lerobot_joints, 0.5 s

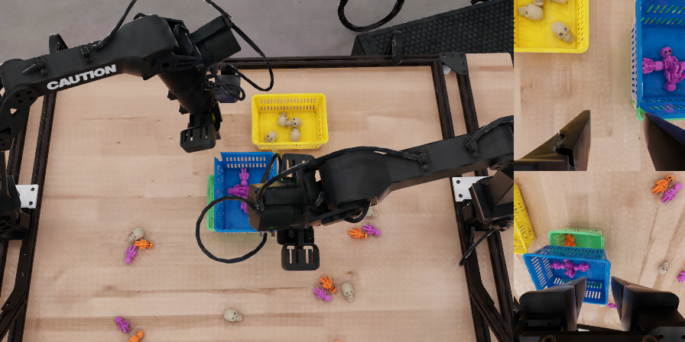R joints 9 103 89 -61 10 7, -35 -65 170, 14 30 -94, -99 0 -15, 29. L joints 25 114 104 -66 14 22, 139 48 168, -13 -31 -94, -99 0 14, 29. Camera -271 -28 1006, 36 0 -93, -2 -100 -1
{"right_j1.pos": 9.3, "right_j2.pos": 103.0, "right_j3.pos": 89.4, "right_j4.pos": -60.6, "right_j5.pos": 10.0, "right_j6.pos": 6.9, "right_grip.pos": 36, "left_j1.pos": 24.6, "left_j2.pos": 113.7, "left_j3.pos": 103.8, "left_j4.pos": -66.3, "left_j5.pos": 14.1, "left_j6.pos": 21.7, "left_grip.pos": 36}

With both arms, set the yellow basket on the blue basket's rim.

{"right_j1.pos": 9.3, "right_j2.pos": 103.1, "right_j3.pos": 89.5, "right_j4.pos": -60.6, "right_j5.pos": 10.0, "right_j6.pos": 6.9, "right_grip.pos": 38, "left_j1.pos": 31.0, "left_j2.pos": 126.9, "left_j3.pos": 109.8, "left_j4.pos": -51.2, "left_j5.pos": 20.5, "left_j6.pos": 24.8, "left_grip.pos": 37}
